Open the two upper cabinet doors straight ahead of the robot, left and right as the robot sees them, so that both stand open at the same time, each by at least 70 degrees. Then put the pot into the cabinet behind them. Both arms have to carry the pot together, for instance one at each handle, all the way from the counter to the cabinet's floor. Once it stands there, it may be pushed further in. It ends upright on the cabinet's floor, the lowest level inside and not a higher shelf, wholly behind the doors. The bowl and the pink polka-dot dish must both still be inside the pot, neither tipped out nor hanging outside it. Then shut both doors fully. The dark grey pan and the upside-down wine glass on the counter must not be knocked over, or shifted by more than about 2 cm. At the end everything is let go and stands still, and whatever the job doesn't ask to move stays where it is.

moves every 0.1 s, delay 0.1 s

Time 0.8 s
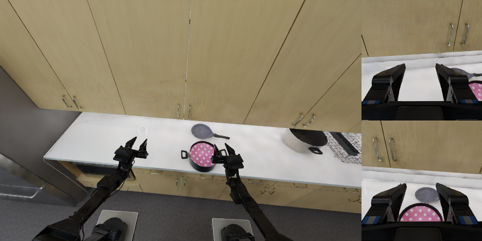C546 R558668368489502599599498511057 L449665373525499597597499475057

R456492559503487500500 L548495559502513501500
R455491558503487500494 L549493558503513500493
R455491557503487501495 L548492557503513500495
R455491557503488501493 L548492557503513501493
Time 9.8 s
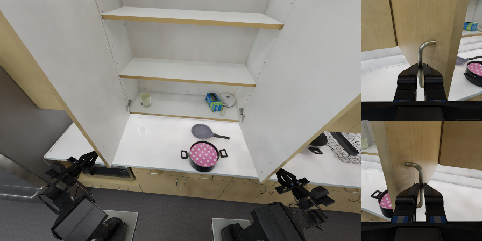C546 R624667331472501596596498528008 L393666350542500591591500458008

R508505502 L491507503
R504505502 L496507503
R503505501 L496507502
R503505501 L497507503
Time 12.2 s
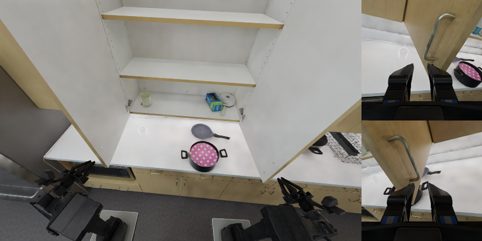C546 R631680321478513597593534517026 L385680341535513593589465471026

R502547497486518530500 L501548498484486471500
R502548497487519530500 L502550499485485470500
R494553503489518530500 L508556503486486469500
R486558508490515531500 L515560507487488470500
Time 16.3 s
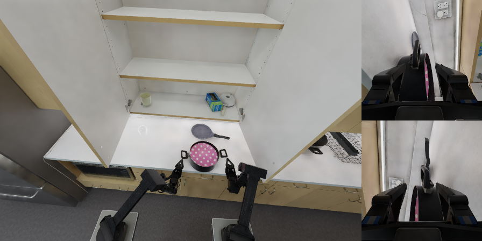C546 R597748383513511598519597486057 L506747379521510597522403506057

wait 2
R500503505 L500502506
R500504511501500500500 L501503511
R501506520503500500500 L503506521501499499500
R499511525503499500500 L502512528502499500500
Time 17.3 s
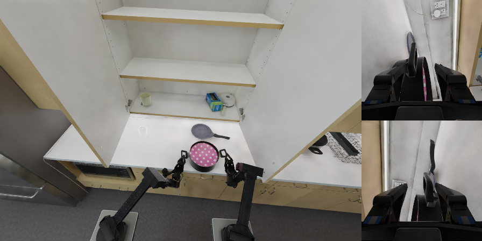C546 R598749395513505599520598493055 L510748389522506597520402501054

R499511509500500500460 L497512513500499501460
R498510503499500500460 L496511506500499501460
R498508500499500500460 L495510503499500501461
R498504501500500500479 L497503503500500500479
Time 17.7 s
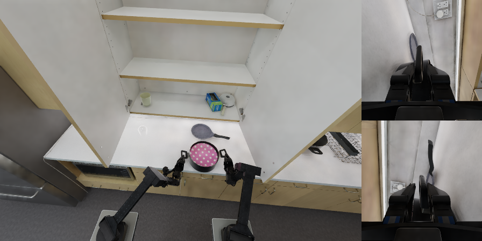C546 R598752400514504599520598493022 L511751394522506597521402501021

R498501501501499500487 L499500503501500499488
R498501501501499500487 L499499504501500499488
R499501501501500500487 L498500503500500499488
L499500502
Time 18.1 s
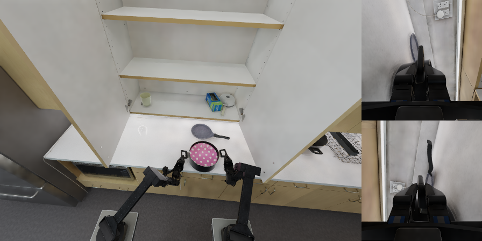C546 R599752400514504599520598493014 L510752394522506597521402501013

R498501500
R498501500
R498500500
R498501500
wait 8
R499494500 L500493500
R499487500 L500487500
R498476500 L500474500
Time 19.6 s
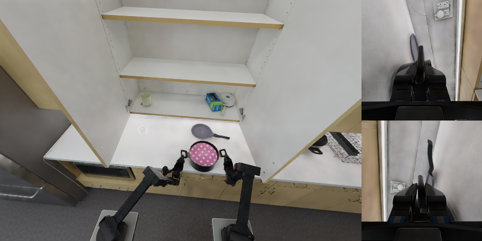C546 R598752400514503599520598494014 L510752395522506597521402502013

R498463500 L499463500
R491453499 L491452501503500500490
R484443500505501499490 L485443502505502500490
R471443499506502499490 L472444503506503500490
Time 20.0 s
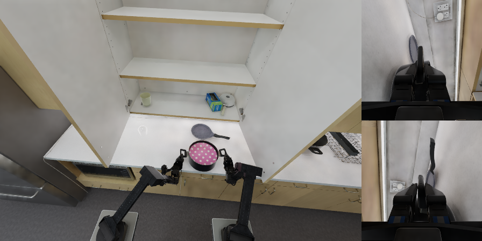C546 R597748399513508599520597490014 L508747394521509597521402505013

R462447497507502499490 L463448504506503499490
R457451495507503499490 L457453503507503499490
R454453494507503499490 L455453502507504500490
R452450494507504499490 L454449501507505499490
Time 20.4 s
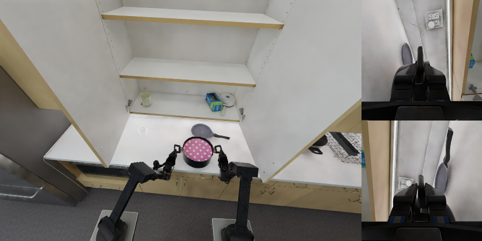C546 R584735398516505599520598492014 L496735396523506597520402502013

R452447494507504499490 L453447501507505499490
R454443494506504499490 L456442500507505499490
R456441493505504499490 L458439500506505500490
R459438493505504499490 L461436500505505500490
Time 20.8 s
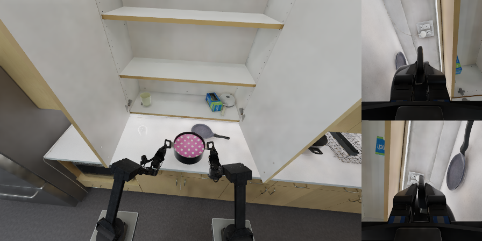C546 R564720397520500598521598496013 L475720399527503596519402497013

R459439493504503499490 L462436500505505500490
R462436495503503500490 L465435500505505500490
R464433497503503500490 L467431500505504500490
R472427500504502500490 L476426501504503500490
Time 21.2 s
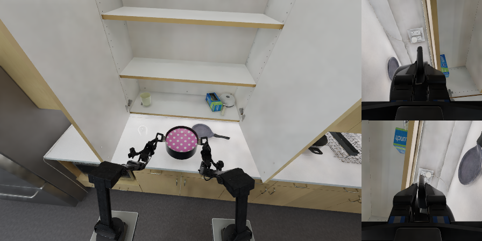C546 R549703395524499597521598496014 L461702401531501595518402496013

R481423502504501500490 L485423502504503501490
R491420505504501499490 L494420505504503500490
R494416507504501499490 L498416508505502500490
R497420509504501500490 L500419509506502501490
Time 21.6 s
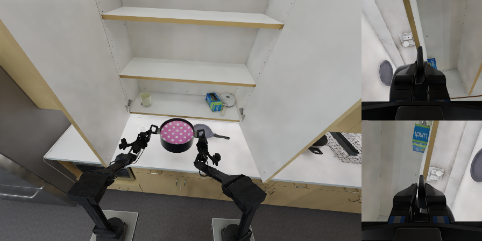C546 R542683395525499597521598495014 L453682403533503594517402497013

R498427509504500500490 L501424508506502501490
R500439508504500500490 L503436506506501501490
R501447506505500500490 L504445504506501501490
R501461503505500500490 L505460502506501501490
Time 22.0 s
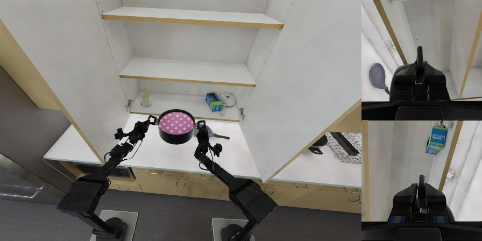C546 R541666398526500597521598495014 L452665407533502594518402496013

R502471501505500499490 L506470500506501501490
R502476501504499499490 L506477498505501500490
R501477500504499499490 L506477498505501500490
R502476500505500499490 L506477498505501500490
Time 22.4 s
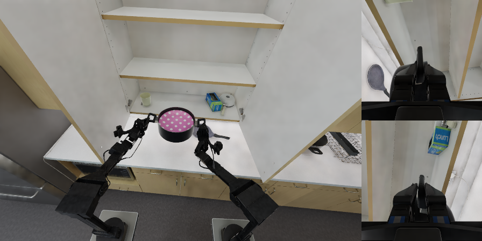C546 R541663399526500597520598494014 L452662407533503594518402496013

R503475500505500499490 L507477498506502500490
R502479500504500499490 L506481498505502500490
R502487500503500499490 L506488498503502500490
R501495501 L505495499
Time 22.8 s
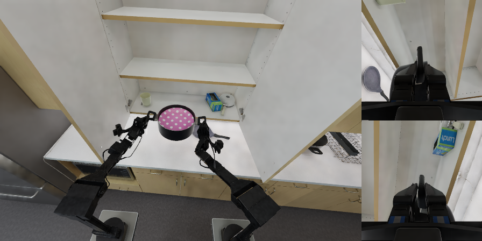C546 R541658399526497597521598498014 L452657407533499594518402493013

R501498501 L505499499
L505500499
L503500499
L503500499
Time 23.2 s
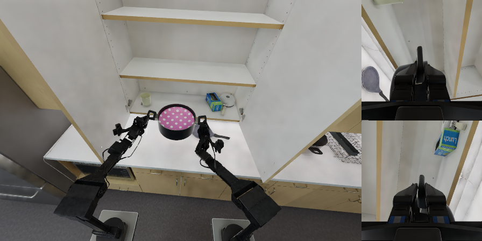C546 R541657399526496597521598499014 L452656407534498594518402492013

L503500499
R500500513 L504499512
R501499526498500500490 L505498525499500500490
R502502545 L505502546
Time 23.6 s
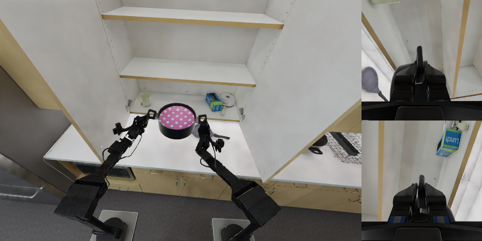C546 R542655401526494596520598500014 L453653409534496594518402490013

R502510558495500500490 L505510560495500501490
R501513565495500500490 L504514567495500501490
R500512565496499500490 L502513568496499501490
R499514562 L502514564497499501490
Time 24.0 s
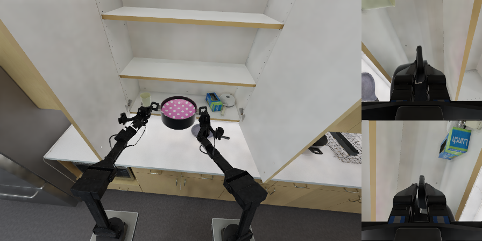C546 R544653420526496596520598498014 L456652428535498594518402491013

R498515560 L500515561
R496516555 L498517557
R496518552 L497518554
R494523539 L495520542
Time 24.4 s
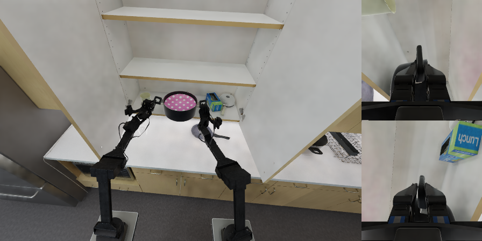C546 R547656441527497596521598497014 L459656448536500593517402493013

R494526528 L495524531500498502490
R492525515 L493522519
R492521507 L492520511
R492514502 L492514506500497500490
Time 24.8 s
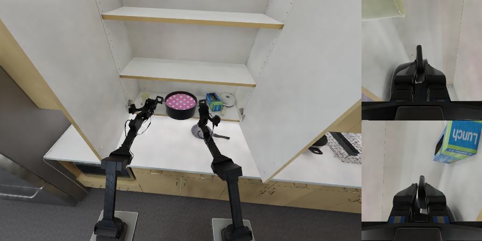C546 R548662450527497596521598497014 L460662457536501593518402494013

R491509501 L492510504500497500490
R491509500 L491509503499497500490
R491509500 L492509503498497500490
R491508500 L492510503498497499490
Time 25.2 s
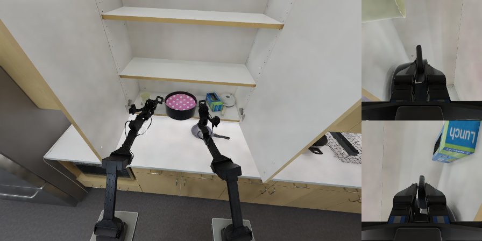C546 R548664450527497596520598498014 L460663457536499593519402491013

R491508500 L492510503498497499490
R492507499 L491511503497497499490
R492507499 L492509502498498500490
R492506499 L493509502
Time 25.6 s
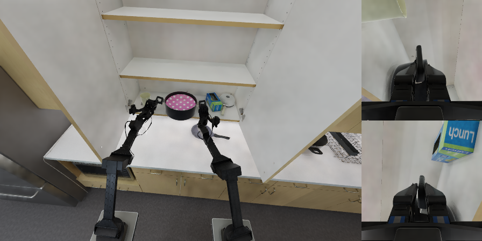C546 R548665451527497596520598497014 L460664457536499593519402492013

R493505499 L493507502
R494503499 L493505501
R494503499 L493505501
R494503499 L494504501
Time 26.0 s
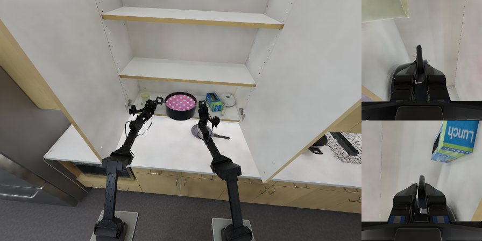C546 R548665451526497596521598497014 L460664458535499594518402492013

R495503499 L496503501
R495503499 L496503501
R495503499 L496503501
R498502500 L499503501
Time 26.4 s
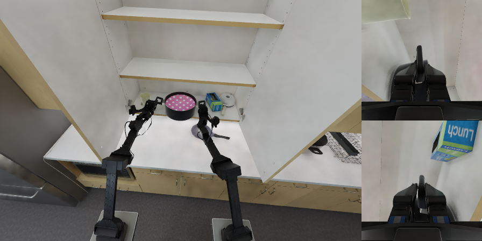C546 R547665451526497597521598497013 L459665458535500594519402493013

L500503500
L501503500
L501502500
hold
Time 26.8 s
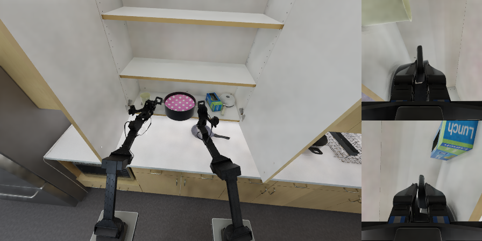C546 R546666450525498597521598497013 L458665458534500594519402493013

hold
R501501500500501500534 L501500500500500500534
R501500500500501500534 L501500500500500500534
R502500500500500500526 L501500500500500500526
R512500502501502500507 L501500500500500500506
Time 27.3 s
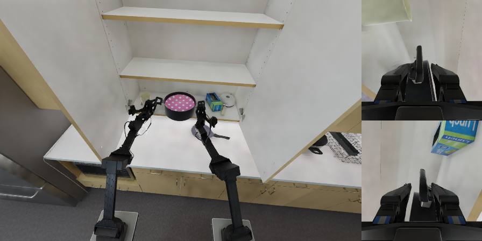C546 R541666450523498597521598497042 L458665458534500594518402493043

R519500503501503500500
R519501503500503500500
R514502502
R504503488 L494501487
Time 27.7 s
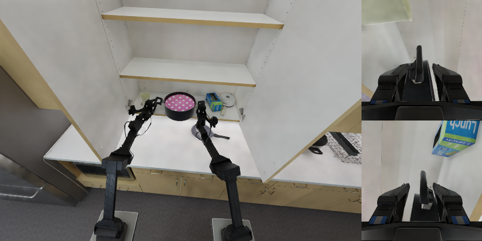C546 R544666450524497597521598498046 L458665458534500594518402493046

R496504473 L488503474
R485499456501498500500 L492498457
R472495444503495500500 L495494446502499496500
R459498445504488500484 L514497446504499494484
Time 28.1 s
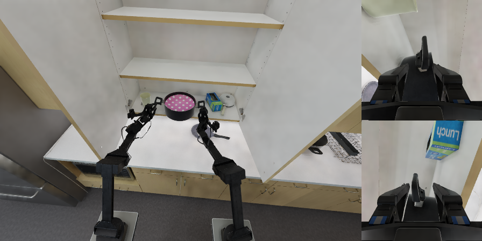C546 R547669443526499596519598495046 L458669450536501593521402493046

R453500451505482500484 L534500451505501492484
R448504465506476500475 L555505461505502492475
R444507475506473499483 L563508468506503494483
R445511487504473498484 L552509482505502496484
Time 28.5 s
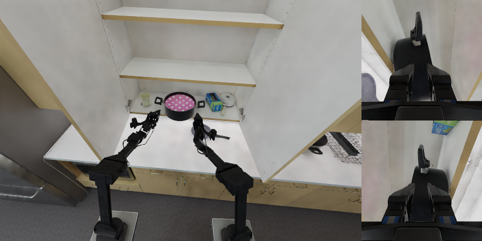C546 R531670427505493600515599506020 L469669432536493593515402487020

R448511494504475497492 L541508492504501496492
R467511507502484497500 L520510509
R484512518500493497500 L507512520
R495506525 L499506527
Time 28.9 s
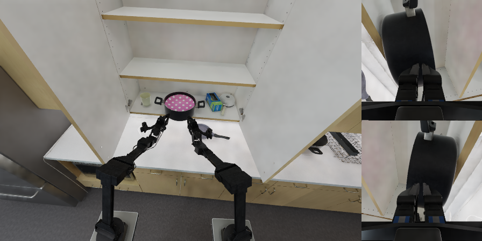C546 R516672426480489597514598514006 L483671429538488592511402483005

R501504528 L498506529
R501504534 L496505535
R502505540 L495506541
R502504544 L496505544
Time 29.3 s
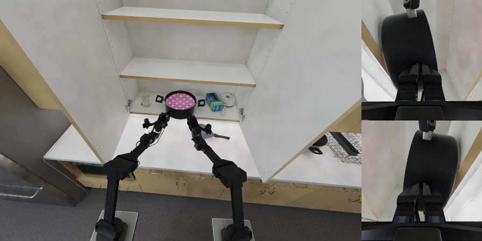C546 R516672434480489597515598514006 L485671437538488592511402482005

R501502544 L496504545
R500503537 L496503539
R500503530 L495504532
R499501518 L495503519
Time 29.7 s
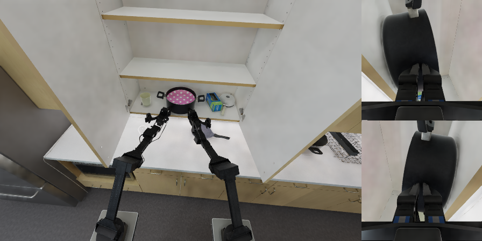C546 R518673450480490597515598514005 L486672452538488592510402483005

R499501508 L494504510
R500501490 L490502493
R504500476 L486502479
R510495454 L477496457
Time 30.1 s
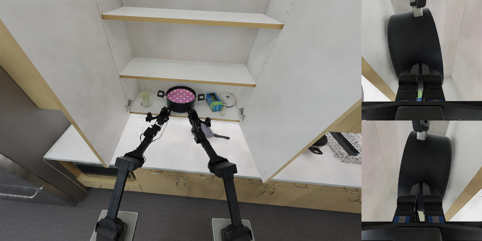C546 R519676451480491598516598512005 L486675454538490592511402485005

R515485438503499501500 L470485441
R520485428504499499500 L463485430503499502500
R523489424503500497500 L460490426503498504500
R529493425504501493500 L460495425504497508500
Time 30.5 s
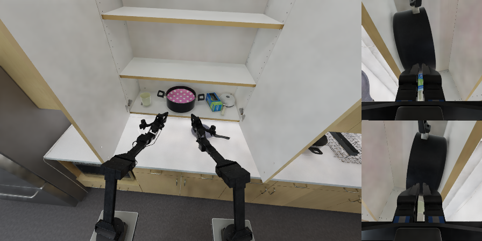C546 R524675430480490597517598513005 L478673434539490592513402484005

R532494425504501489500 L461497424506497511500
R538496427506503484500 L460498424507496515500
R542499429506504481500 L459501425508496518500
R544500430507504477500 L460502425509495523500
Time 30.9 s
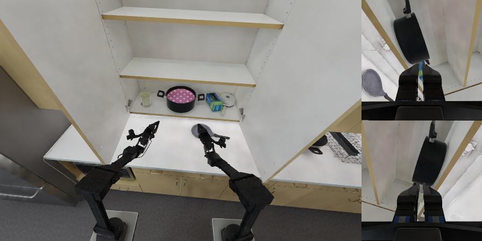C546 R533672407480489597529594517005 L467671411538488592524406477005

R546500432507505474500 L460504427509494526500
R548502435508506470500 L461505428510494529500
R550504437508506468500 L461506430511493531500
R551505442507506467500 L462507433511493532500
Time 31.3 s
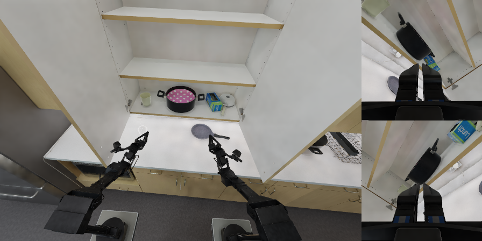C546 R550669379481485597564573524005 L451667382537484592557426464005

R551505446507507466500 L464508437510492533500
R548506452507507467500 L467510444509492532500
R545507457506507469500 L469511449508493531500
R536509469504505476500 L475512462506494524500
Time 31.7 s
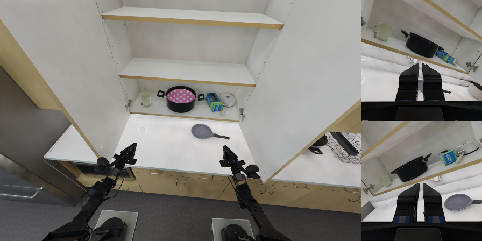C546 R565666360482482597588542524005 L440665362535482592581457460005

R527510478502504482500 L480513472503495518500
R513511490499502491500 L489514487499497509500
R505510498497500498500 L493513496497498502500
R501511502497500502500 L497513501496499499500
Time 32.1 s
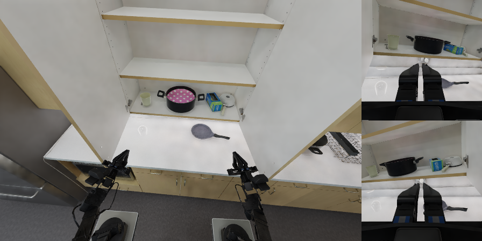C546 R576665350484481597597515519005 L433665350535481592591484462005

R502510503497500503500 L496513502496499498500
R503510503497500503500 L496513503496499498500
R503510504497500503500 L496512503496500498500
R503508503497500503500 L496510503497499498500
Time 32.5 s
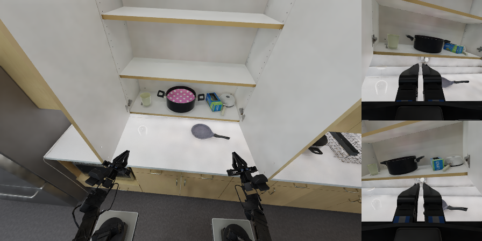C546 R575666350482482597597513520005 L433666350535481592591485462005

R502506502498501502500 L497506502
R502503501 L499503501
R501502501
hold
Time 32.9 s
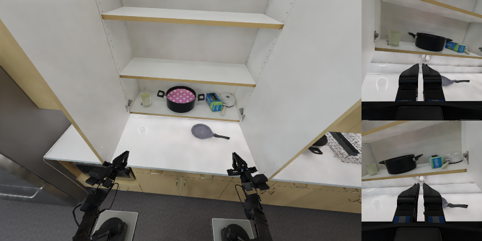C546 R576668350484483597597517519005 L432668351534483593591482463005

hold
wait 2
R506499487500503498500 L497500493500497501500
R512499474501506497500 L495499486500494503500
R525495458501511495500 L488495477502489505500
